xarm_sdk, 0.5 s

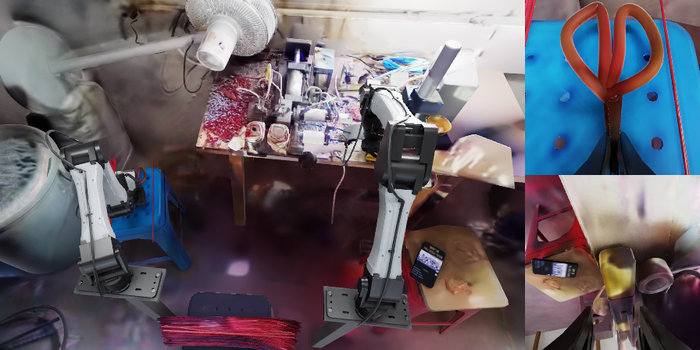R 466 -369 55, 5 -39 -92, 97 -18 13, 35. L 389 476 -244, 64 20 -74, 30 -96 0, 8. Camera -192 -46 838, 55 3 -83, 10 -99 3
right.set_servo_cartesian([466.2, -369.1, 54.8, 171.9, 21.9, 76.5])
right.set_gripper_position(301)
left.set_servo_cartesian([388.8, 475.7, -244.5, 179.8, -42.4, 17.4])
left.set_gripper_position(65)

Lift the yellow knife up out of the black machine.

right.set_servo_cartesian([476.8, -357.2, 21.3, 179.7, 18.9, 84.5])
right.set_gripper_position(299)
left.set_servo_cartesian([387.5, 475.1, -263.5, 181.0, -38.6, 16.1])
left.set_gripper_position(0)
